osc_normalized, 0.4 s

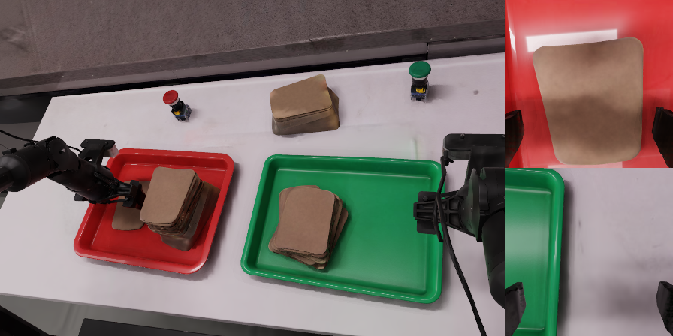R 257 -301 130, 35 -1 -93, -4 -100 0, 99. L 323 353 39, 11 0 -99, -10 -100 -1, 99. Camera 10 -212 716, 46 34 -82, 14 -94 -31

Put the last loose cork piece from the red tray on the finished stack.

[0.000, 0.000, 0.000, 0.000, 0.000, 0.000, -1.00, -0.005, -0.001, -0.085, -0.007, 0.007, 0.132, -0.99]
